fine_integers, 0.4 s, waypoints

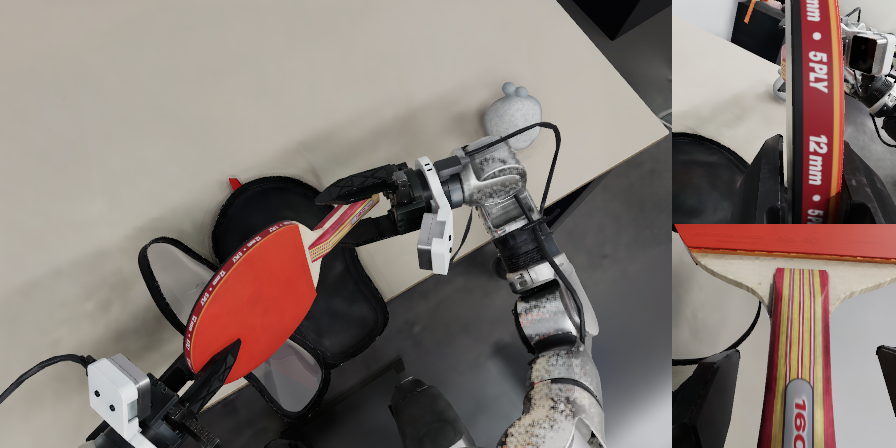R 305 -115 234, 27 96 -7, 33 -2 94, 62. L 245 36 258, 31 -94 -14, -88 -34 32, 14. Camera 110 3 844, 29 -18 -94, -54 -84 0
30487,-11509,23411,-6743,-21665,-21122,6202,24525,3640,25842,16654,-8189,11314,1407

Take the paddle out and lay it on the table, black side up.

30469,-11516,23052,-6909,-21668,-20946,6437,25090,3965,25827,16818,-8264,11684,0
